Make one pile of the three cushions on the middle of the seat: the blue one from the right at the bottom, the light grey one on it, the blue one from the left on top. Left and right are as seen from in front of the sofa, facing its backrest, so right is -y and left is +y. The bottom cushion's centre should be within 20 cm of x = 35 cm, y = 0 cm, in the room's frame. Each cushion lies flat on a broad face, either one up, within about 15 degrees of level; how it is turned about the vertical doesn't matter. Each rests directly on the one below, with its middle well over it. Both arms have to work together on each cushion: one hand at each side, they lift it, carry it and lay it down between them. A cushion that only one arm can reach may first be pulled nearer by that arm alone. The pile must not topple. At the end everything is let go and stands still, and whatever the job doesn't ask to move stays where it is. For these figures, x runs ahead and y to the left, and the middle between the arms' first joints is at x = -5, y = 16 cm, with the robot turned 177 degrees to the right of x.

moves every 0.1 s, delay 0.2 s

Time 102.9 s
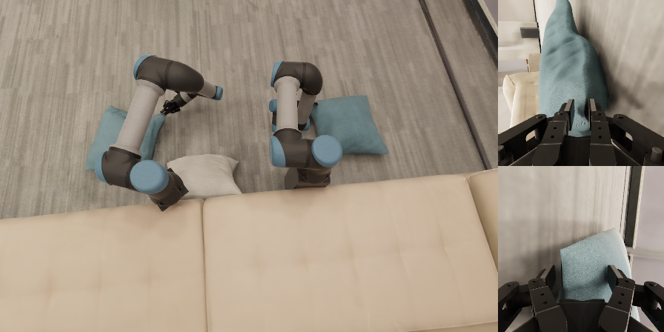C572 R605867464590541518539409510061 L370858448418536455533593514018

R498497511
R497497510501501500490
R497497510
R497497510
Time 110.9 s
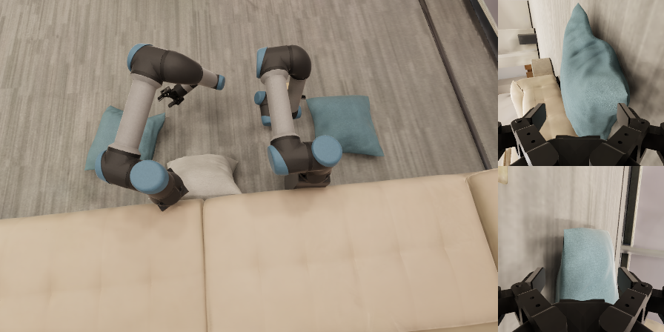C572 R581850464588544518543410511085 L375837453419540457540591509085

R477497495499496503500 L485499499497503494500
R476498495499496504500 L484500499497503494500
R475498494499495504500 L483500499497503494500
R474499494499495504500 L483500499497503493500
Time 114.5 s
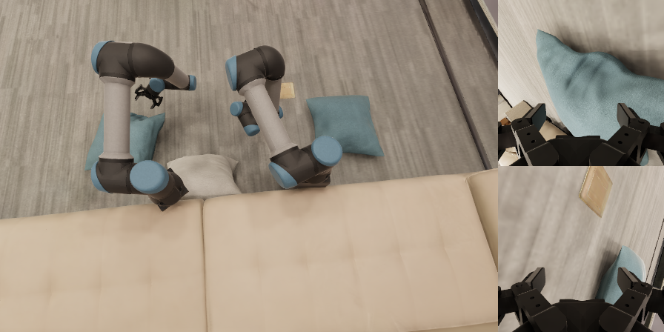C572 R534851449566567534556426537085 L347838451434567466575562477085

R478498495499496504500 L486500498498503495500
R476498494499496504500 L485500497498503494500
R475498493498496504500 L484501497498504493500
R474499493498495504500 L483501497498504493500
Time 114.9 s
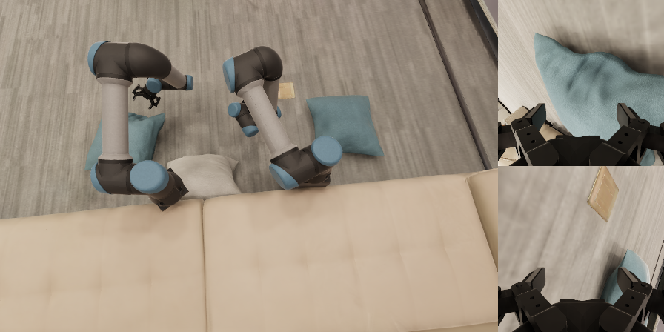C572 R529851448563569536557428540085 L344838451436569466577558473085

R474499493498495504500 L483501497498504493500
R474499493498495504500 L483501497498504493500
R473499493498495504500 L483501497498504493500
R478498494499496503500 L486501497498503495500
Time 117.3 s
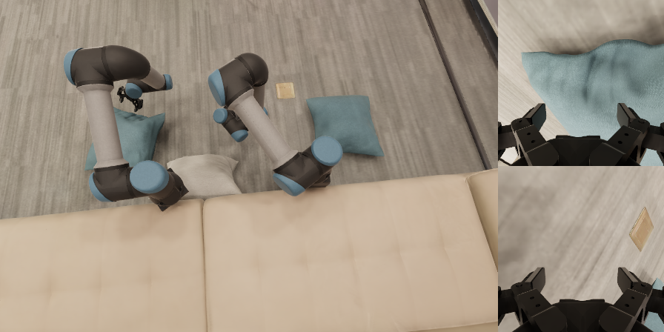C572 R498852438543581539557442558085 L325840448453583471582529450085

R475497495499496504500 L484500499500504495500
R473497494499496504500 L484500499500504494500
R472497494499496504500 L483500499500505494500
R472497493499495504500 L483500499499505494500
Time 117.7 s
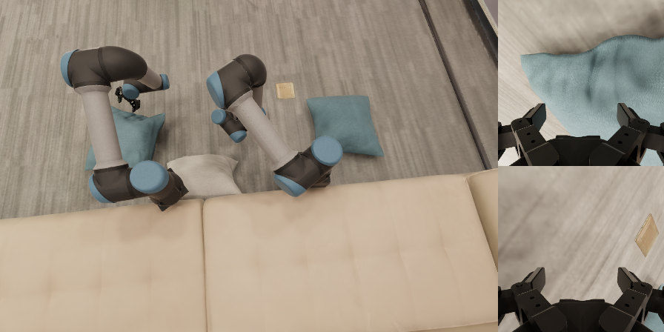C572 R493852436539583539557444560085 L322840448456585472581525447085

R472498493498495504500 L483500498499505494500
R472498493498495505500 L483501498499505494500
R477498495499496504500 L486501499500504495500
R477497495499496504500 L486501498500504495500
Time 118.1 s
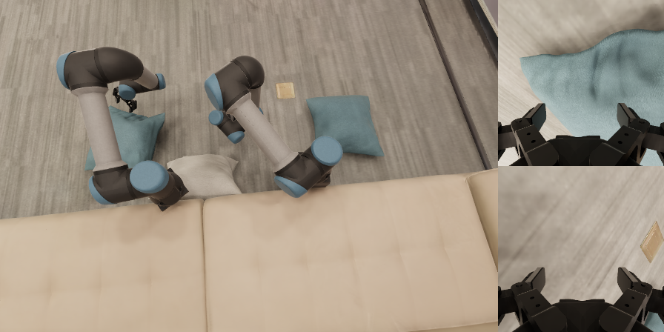C572 R487853434536585539556447563085 L319840447459587473580520443085

R476497495499496504500 L486501498500504495500
R474497494499496504500 L485502497500504494500
R473497494498496504500 L484502497500505494500
R472497493498496504500 L484502497500505494500
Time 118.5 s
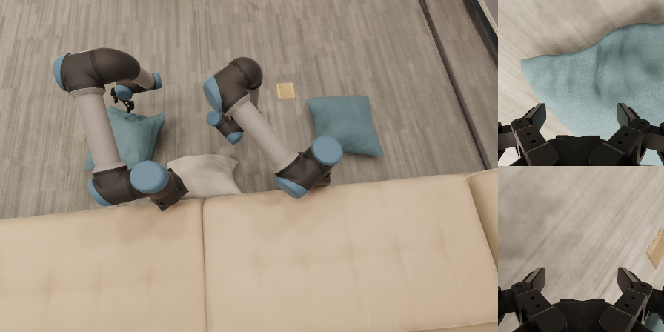C572 R483853433532586539556449565085 L316840447462589474578517440085

R472497493498495504500 L483503497500505494500
R472497493498495504500 L483503496500505494500
R472497493499495505500 L483503496499505493500
R477497495499496504500 L486504496499504495500
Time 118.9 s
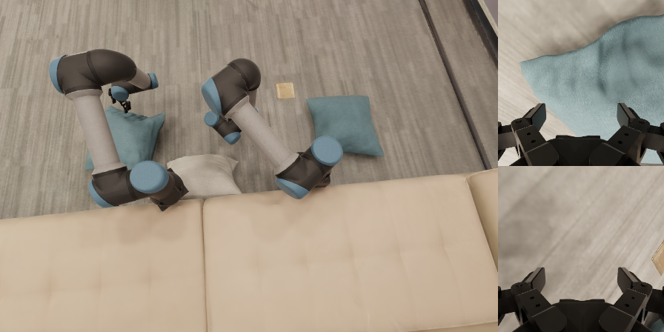C572 R477853431528588539555452568085 L312840446465590476576512437085

R477497495499496504500 L487504495499504495500
R476497494499496504500 L487505495499504495500
R474497494499496504500 L486505494500505494500
R473497493499496504500 L485505493500505494500
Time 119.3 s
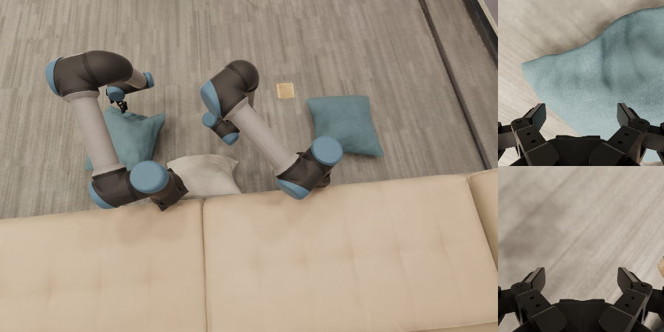C572 R472853429525589538554454571085 L309840446468592476574509434085

R472497493498496504500 L485506493500506494500
R472497493498495504500 L485506493500506494500
R472497493498495504500 L485506493499506494500
R471497492498495505500 L484506494499505493500
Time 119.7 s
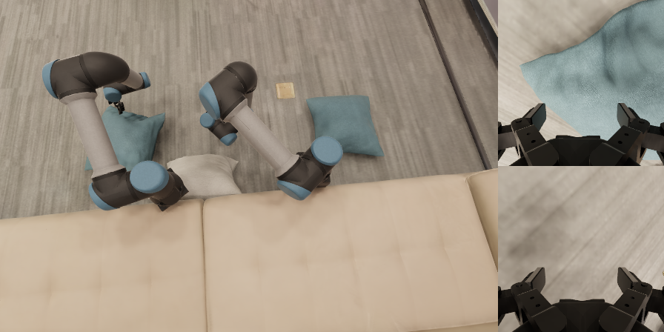C572 R467853428521590538553457573085 L306840445472593478571505430085

R476497494499496504500 L487505495499504495500
R476497494499496504500 L487505494500504495500
R476497494499496504500 L487505493500504495500
R475497493499496504500 L487506493500505494500
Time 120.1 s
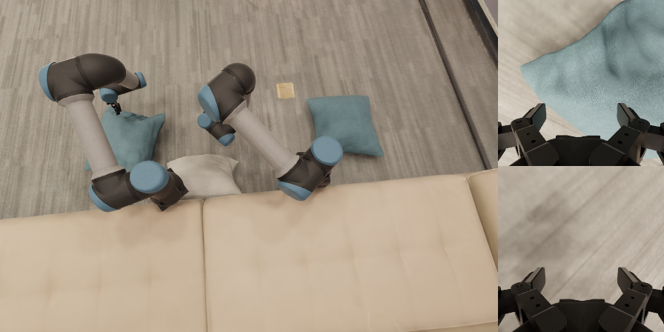C572 R461853426517591537552460575085 L303841444475595479568502427085

R473497493498496504500 L486506492500505494500
R473497492498496504500 L486506492500505494500
R472497492498495504500 L485506492500506494500
R472497492498495504500 L485506492500506494500
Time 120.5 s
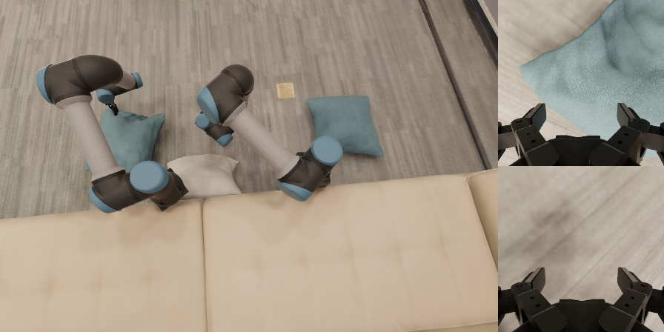C572 R456853424514592536551462577085 L301841443479596480565499424085

R472497492498495505500 L485506492500506494500
R477497494499496504500 L488506493500504495500
R477497493499496504500 L488506493500504495500
R477498493499496504500 L488506492500504495500
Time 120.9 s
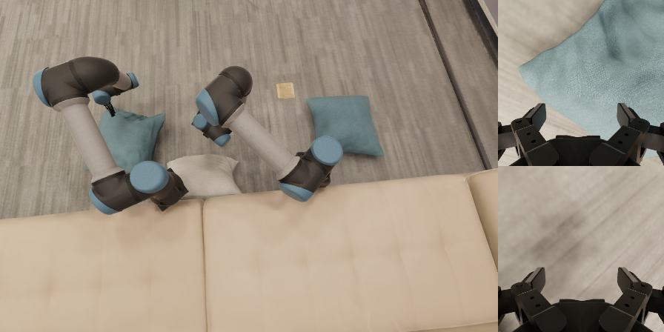C572 R451853422509593535549465580085 L298841442482597481561496421085

R475498492499496504500 L487506492500505494500
R474498492498496504500 L487506491500505494500
R473499491498495504500 L486506491500506494500
R474500490498495504500 L486506490500506494500
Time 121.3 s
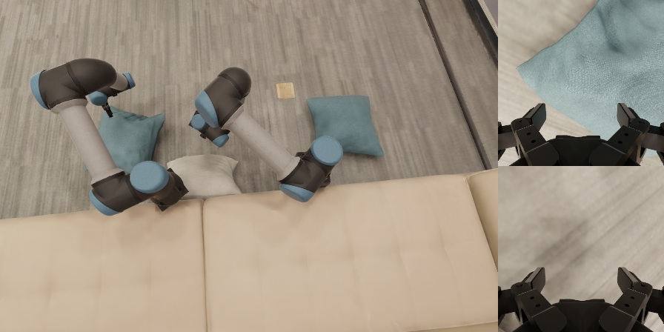C572 R446852421506594535548467581085 L295842441486597482558494419085

R474500490498495504500 L486506490500506494500
R474501490498495504500 L486506490500506494500
R479501492498496503500 L489506492500504495500
R479501491498496503500 L489506492500504495500
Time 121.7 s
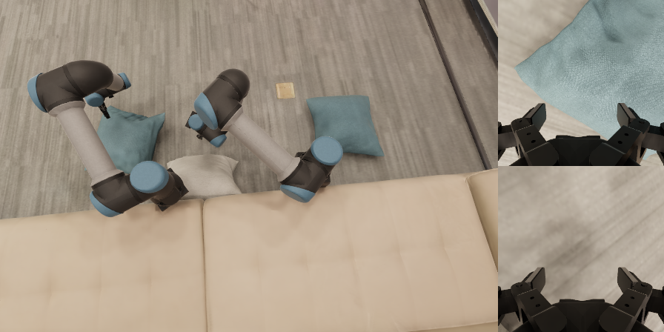C572 R440852419501594533546470584085 L292842440489598483553491416085

R479501491498496503500 L489506491501504495500
R478501490498496503500 L488506491501505494500
R476501490498496503500 L488506490501505494500
R475501490498496504500 L487506490501506494500
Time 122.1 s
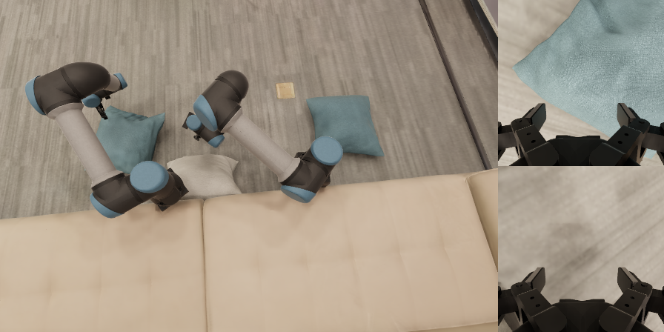C572 R435852418498595532544472585085 L290843439493598484549490414085

R475501490498495504500 L487506490501506494500
R475501489498495504500 L487507489501506494500
R475501489498495504500 L487507489501506494500
R480501491498496503500 L489506491501504495500
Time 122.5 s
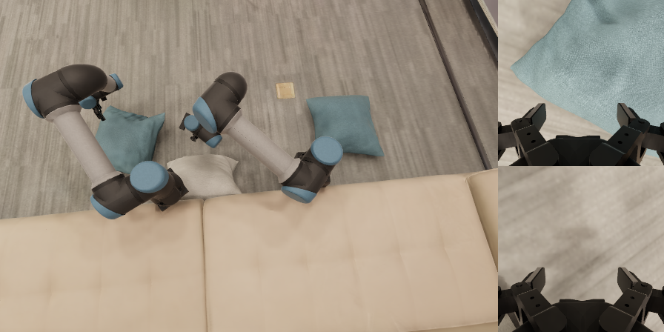C572 R429852416494595530542475587085 L287843437497599486544489411085

R479501491498496503500 L490506491501504495500
R479501491498496503500 L490506491501504495500
R478501490498496503500 L489506490501505495500
R476501490498496503500 L488507489501506494500
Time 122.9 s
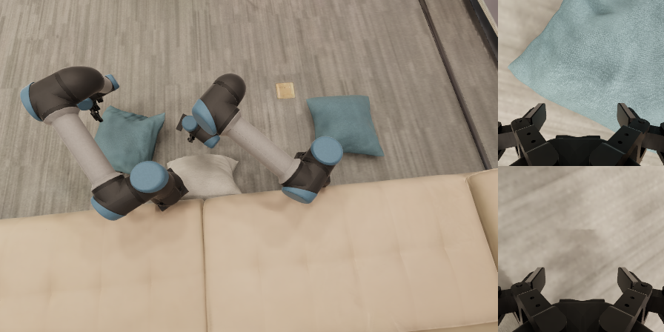C572 R424852414490595529540477589085 L285843436500599487540488409085

R475501489498495504500 L488507489501506494500
R475501489498495504500 L488507489501506494500
R475501489498495504500 L488507489501506494500
R475501489498495504500 L488506489501506494500
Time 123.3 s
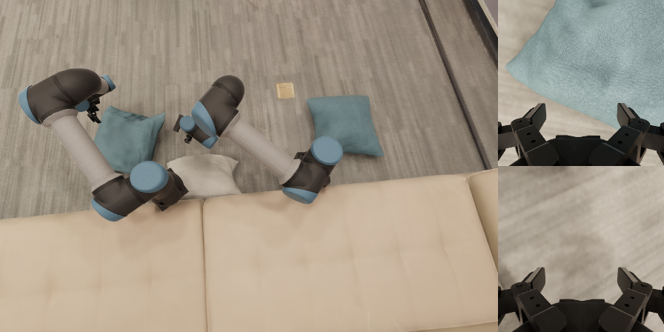C572 R419852412487595527537480590085 L282844434504599488535487407085

R480501491498496503500 L490506490501504495500
R480501491498496503500 L490506490501504495500
R479501490498496503500 L490506490502504495500
R478501490498496503500 L489507489502505495500
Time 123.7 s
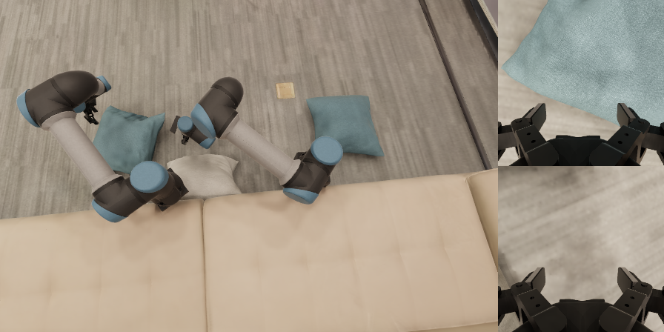C572 R414852411483595525535482592085 L280844432508599489530487405085

R476501489498496504500 L488507489502505495500
R475501489498495504500 L488507488502506495500
R475501489498495504500 L488507488502506494500
R475501488498495504500 L488507488502506494500
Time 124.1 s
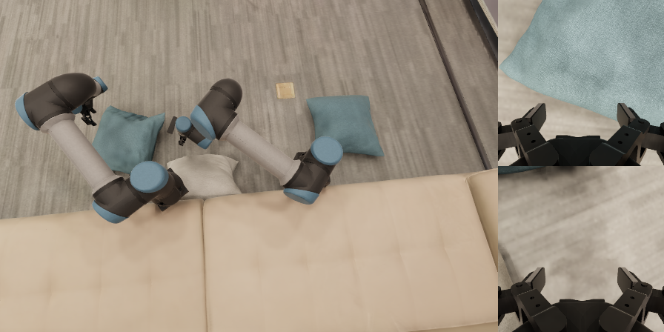C572 R409852409480595523533484593085 L277845431511599490525487404085

R475501488498495504500 L488507488502506494500
R480501490498496503500 L490506490501504495500
R480501490498496503500 L490506490502504495500
R480501490498496503500 L490507490502504495500
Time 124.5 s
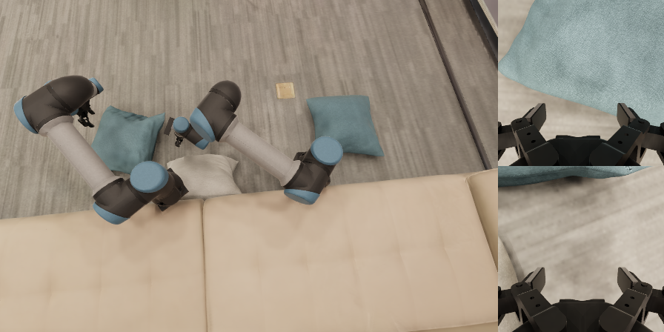C572 R403852407476595521529487595085 L275846429515598491519488403085

R478501490498496503500 L490507489502505495500
R476501489498496503500 L489507489502505495500
R475501489498495504500 L489507488502506495500
R475501489498495504500 L489507488502506495500
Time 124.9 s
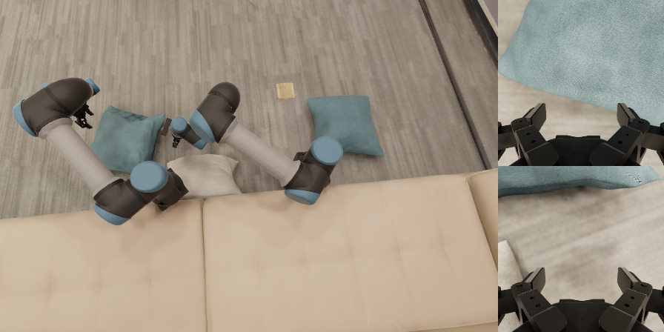C572 R398852405473594519527489596085 L273846427519598492515489402085

R475501489498495504500 L489507488502506495500
R475501488498495504500 L489507488503506494500
R480501490498496503500 L491507490502504495500
R480501490498496503500 L491507490502504495500
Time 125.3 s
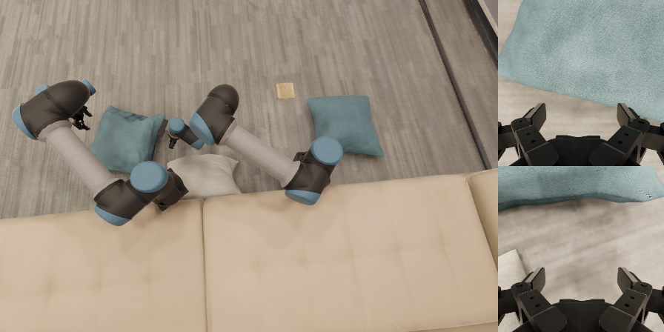C572 R393852403469594516524491597085 L270847425522597493510491401085

R480501490498496503500 L490507490502504495500
R478501489498496503500 L490507489502505495500
R477501489498496504500 L489507488503505495500
R477501489498495504500 L489507488503506495500
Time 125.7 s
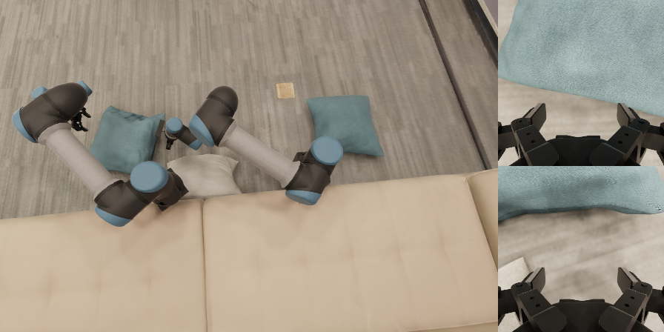C572 R389852402467593514522493597085 L268847424525597494506492400085

R478501489498495504500 L490507488503505495500
R479501489498496503500 L490507489503505496500
R480501490498496503500 L491507490502504496500
R482501491498497503500 L492507490502504496500
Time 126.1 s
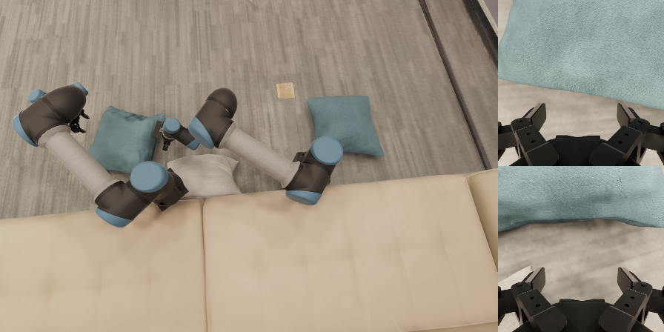C572 R383852400463592512518495598085 L266848422529596495500495400085

R484501491499497503500 L493507491502504496500
R488501493499497502500 L494506492501503497500
R492501494 L494506492501503497500
R494501495 L494506491501503497500
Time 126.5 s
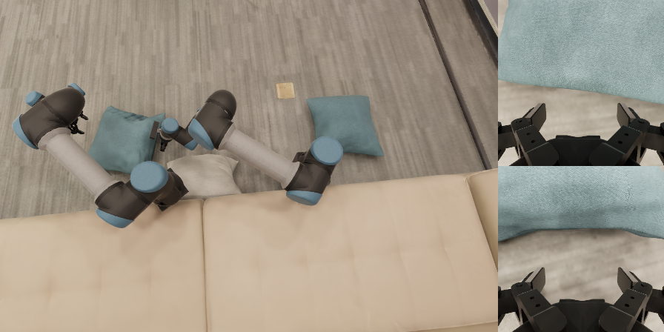C572 R379852398461591510516496599085 L264848420532595496496497400085

R497501496 L493506491502503497500
R498501497 L493507490502503497500
R498501497 L493507491502503497500
R499501497 L494507491502503497500
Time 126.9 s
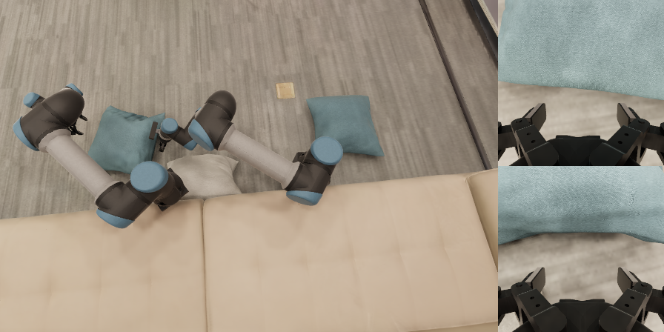C572 R378852398460591509515497599085 L262849419534594496494498400085

R499501498 L494506491502503497500
L495506492501503497500
L495506492501502497500
L495506493501502498500
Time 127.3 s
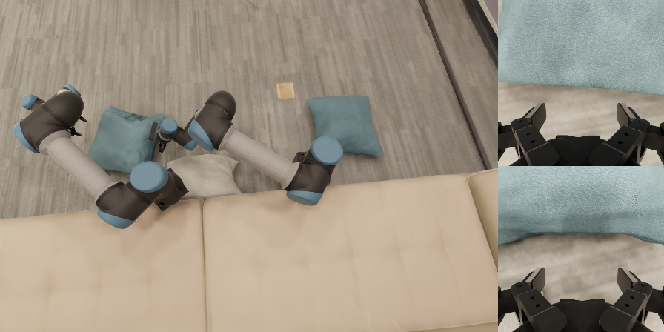C572 R377852397460591509514497599085 L261849418535594497491500400085

L496506493
L496506493501501498500
L496505493
L497505493501502498500
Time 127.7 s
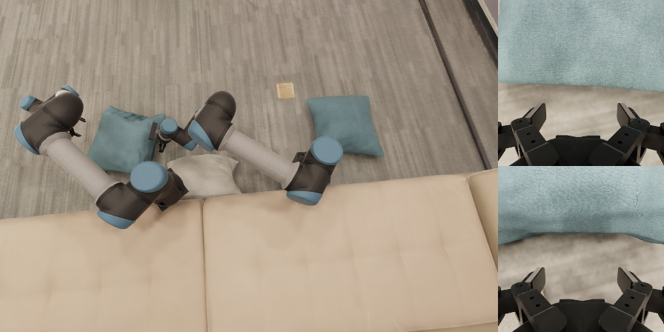C572 R377852397460591509514497599085 L260849417537593497489501401085

L497505493
L497506493501502498500
L497506493
L496506494501501498500
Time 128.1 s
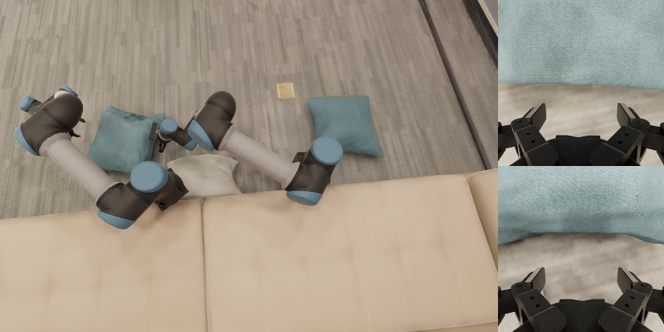C572 R377852397460591509514497599085 L259849417538593497487502401085

L496506494
L497505494501501498500
L497505494
L498505495
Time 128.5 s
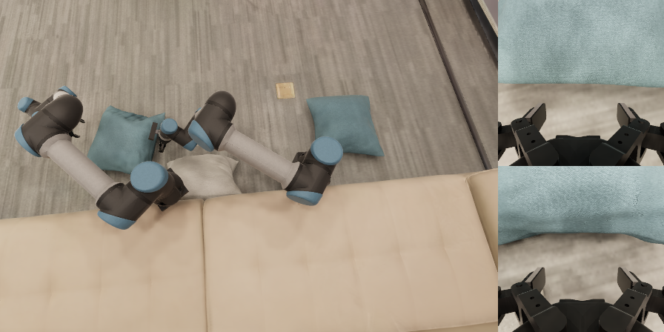C572 R377852397460591509514497599085 L259850416539592498486503401085

L499505495
L499505496
L500505496
L500504496
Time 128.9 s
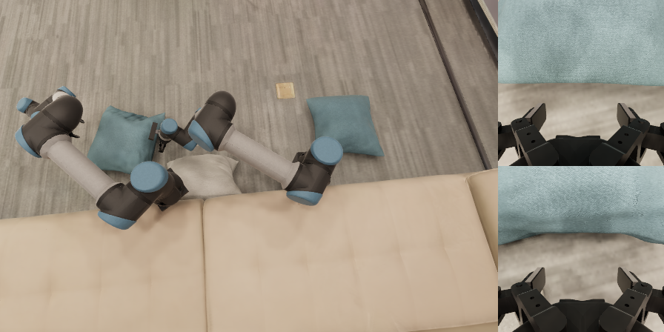C572 R377852397460591509514497599085 L258850416540592498485504401085

L500503497
L500502498
hold
hold
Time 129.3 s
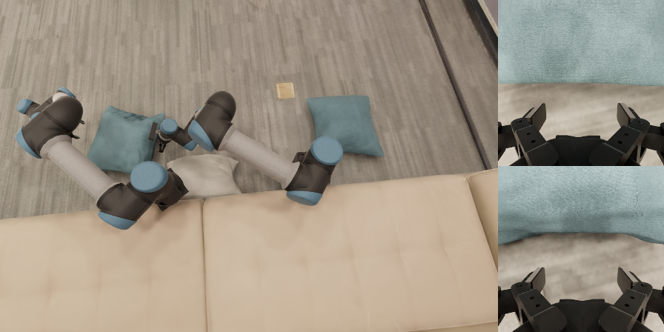C572 R377852397460591509514497599085 L258851415540592498486504401085

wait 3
R498505500 L501505502
R496511500 L503511502
R494516501 L504516503
R493521500500501500500 L505521503500501500500
R493523500 L506523504
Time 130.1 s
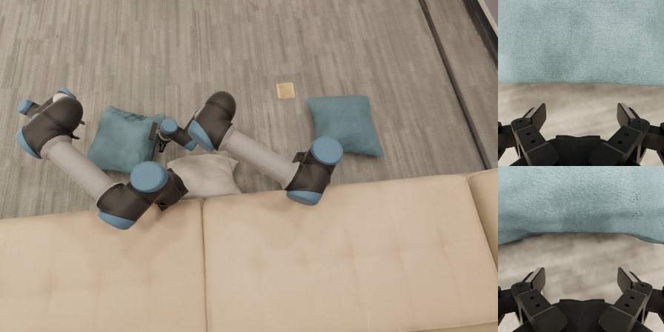C572 R377853397460591509514497599085 L258853414540592498486504401085

R492525499 L506524504
R493524499 L506523504
R492524498 L506523504
R492524498500501499500 L507523505500502500500
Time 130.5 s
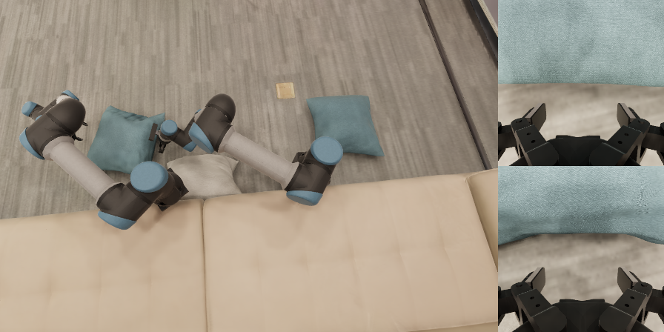C572 R375858398460591509515497599085 L259858415540592497486504401085

R492525497 L507524505
R492526497 L507524505
R492526497 L507525505
R492526497 L507525504
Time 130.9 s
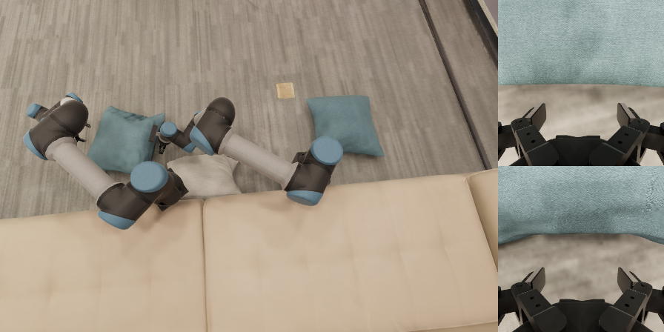C572 R373863399460591510516497599085 L261863415540591497485504401085

R493525497 L506524504
R493525497 L507524504
R493525497500501500500 L507523505500501500500
R492525497 L507523505
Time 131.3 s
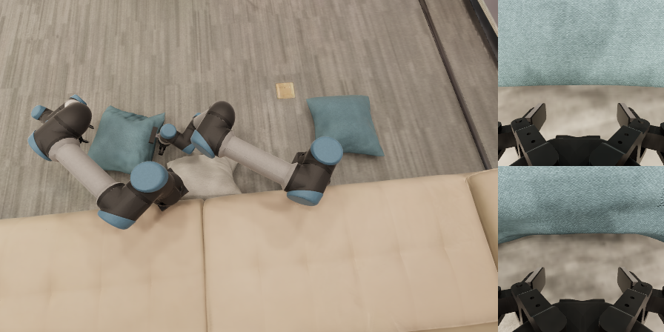C572 R372869399460591510517497599085 L262869415540591497484504401085

R492524497 L506523505
R493523497 L506521505500502500500
R494521497 L506520504
R494519497 L506518504
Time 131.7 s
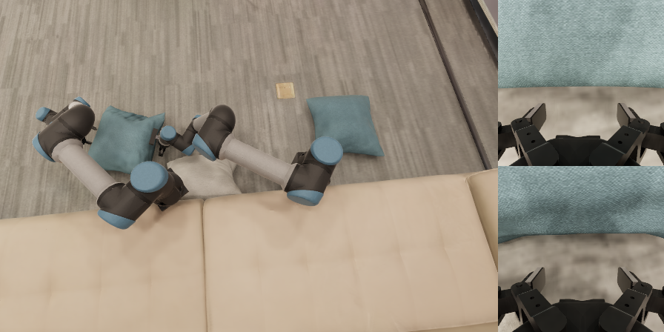C572 R370874399460591510517497598085 L263874416540591497484504401085

R495518497 L505517504
R495516497 L505515504
R496513497 L504511503
R495510497 L505508502
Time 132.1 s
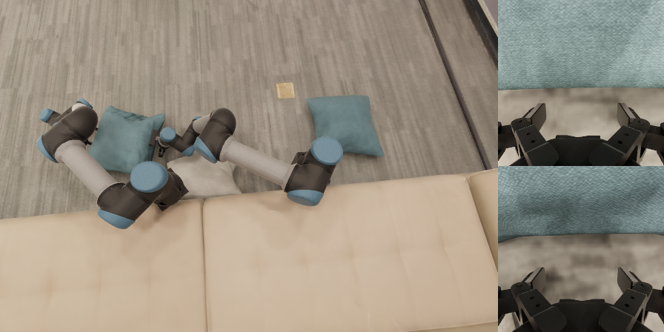C572 R369878399460591510518497598085 L264879416540591496483504402085

R494507497 L507505502
R493505498 L508504501
R492504498 L510503501
R492504498 L509501501
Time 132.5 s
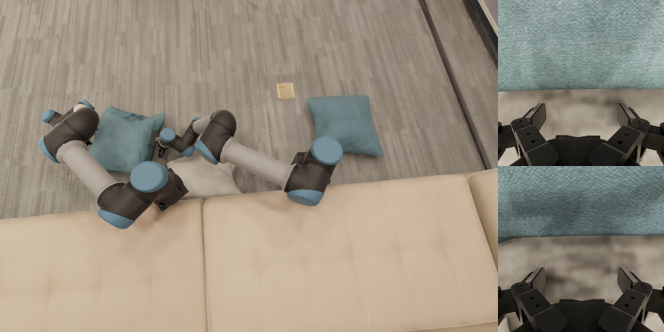C572 R367880399460591510518497598085 L265881416540591496483504402085

R492504497 L508499502
R493504497 L507498503
R494504497 L506497503
R494504497 L506497503
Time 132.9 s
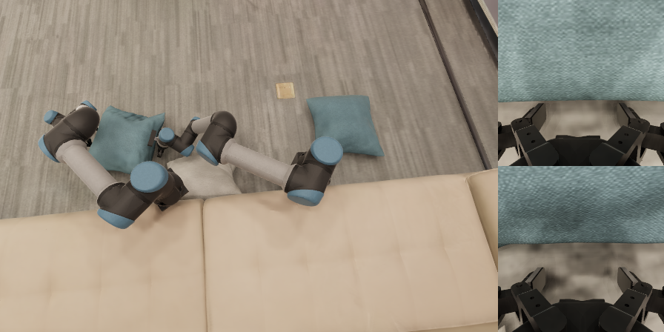C572 R366880400460591510518497598085 L268882416541591496483503402085

R495503497 L505497503
R495503497 L505497503
R496503497 L504497503
R496503497 L504496503
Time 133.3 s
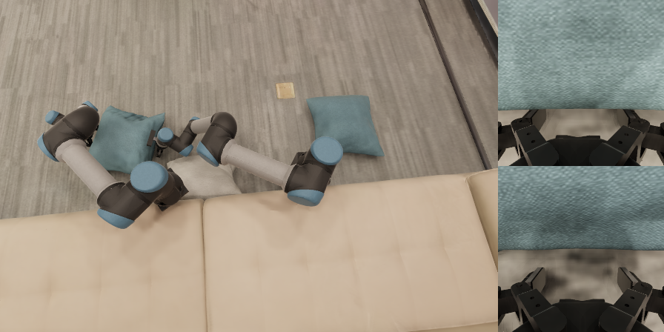C572 R364881400460591510518497598085 L269882415541591496483503402085

R496503497 L504496504
R495503497 L504496504
R495502497 L504496504
R495502497 L504496504
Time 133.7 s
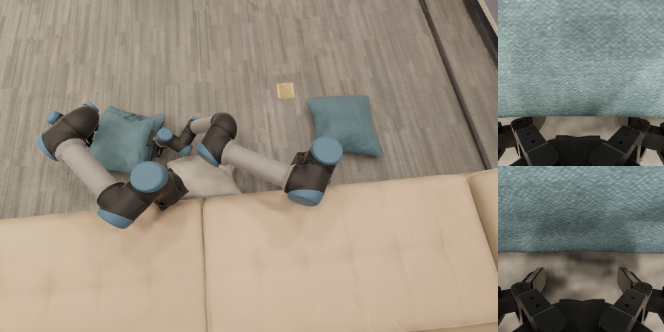C572 R363881400461591510518497598085 L270882415541591496483503402085

R495502497 L504497503
R495502497 L505497503
R495501497 L505498503
R495500497 L504498503
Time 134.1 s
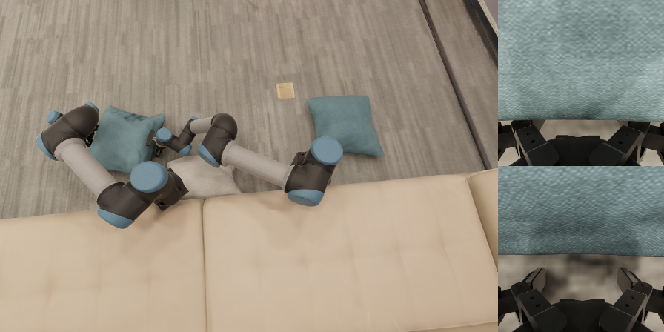C572 R363882400461591510518497598085 L270882415540591496483504402085

R496500497 L504498503
R496499497 L504498503
R496499497 L504498503
R496498497 L504498502
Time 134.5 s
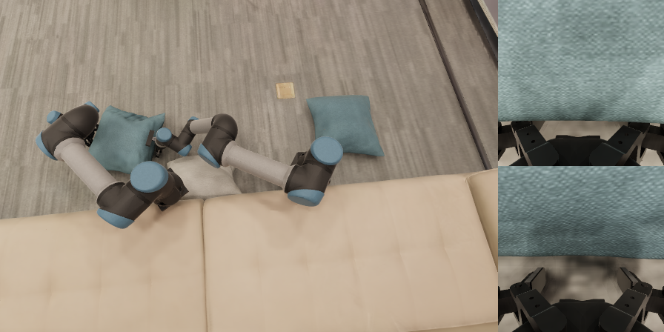C572 R363882400461592510518497598085 L270882415540592496483504402085

R497498497 L504498502
R497498497 L504498502
R497498496 L504499502
R497498496 L504499502
R497498497 L504499502
R496498497 L504499502
R496498497 L504499502
R496498497 L504499502
R499492496499501500500 L507494503499501499500
R501487496 L509490504498501498500
R503481496497501500500 L511486505497502498500
R503476497497501500500 L513483505497502498500
R502472497497501500500 L513481505496502499500
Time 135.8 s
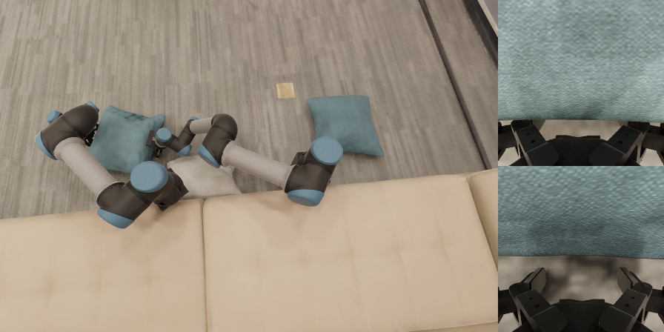C572 R364882400462592510519497598085 L271881416540591496482503402085

R502470499497501500500 L513480506496502499500
R502469500497501500500 L513479506496502499500
R502468500497501500500 L513479506496502499500
R500473501 L511483505497501499500
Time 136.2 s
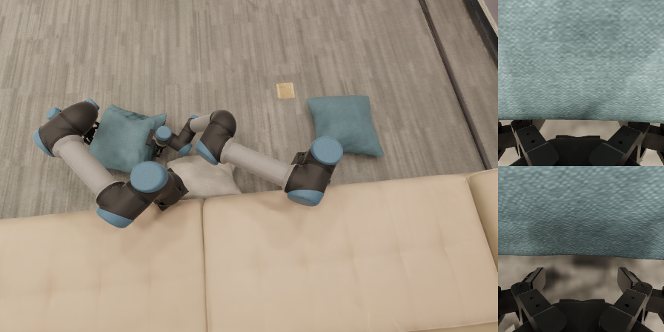C572 R366877399463593507519500598085 L274877416541591492481500402085

R502474501497501501500 L513485505497502499500
R504475501496502501500 L515487506496502498500
R507474500496502501500 L518488507495502498500
R509473500495503500500 L520488507494503498500
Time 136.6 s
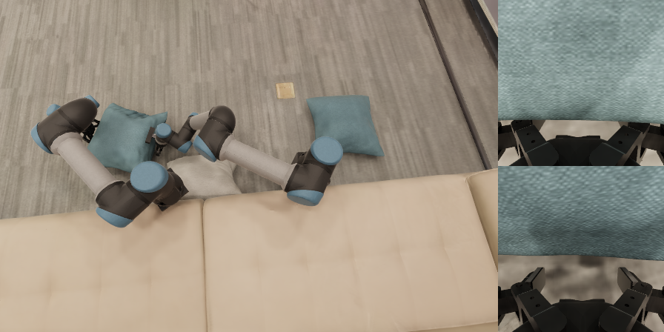C572 R368873399464593505520503598085 L276873417541590490480498402085

R510472500495503500500 L521488508494503498500
R510472501495503500500 L522488508494503498500
R510472501495503500500 L522488508494503498500
R510472501494503500500 L522488508494503498500
